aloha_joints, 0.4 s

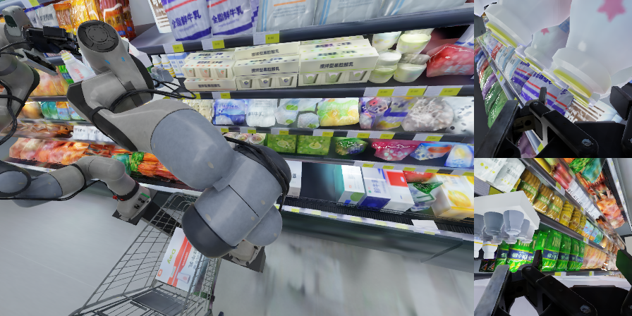R joints 50 -40 13 -125 11 142 -2, 193 111 176, 37 73 -57, -89 46 3, 88. L joints 4 -58 6 -121 -58 99 15, 272 220 294, 46 -82 -33, 52 56 -65, 79. Camera -230 -561 442, 55 34 -76, 33 -93 -18
[0.071, -1.010, 0.099, -2.106, -1.014, 1.720, 0.253, 0.89, 0.878, -0.699, 0.231, -2.181, 0.198, 2.470, -0.029, 1.00]

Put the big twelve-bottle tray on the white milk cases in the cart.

[-0.006, -1.119, 0.083, -2.192, -1.011, 1.607, 0.181, 0.89, 0.788, -0.811, 0.369, -2.281, 0.144, 2.520, 0.145, 1.00]
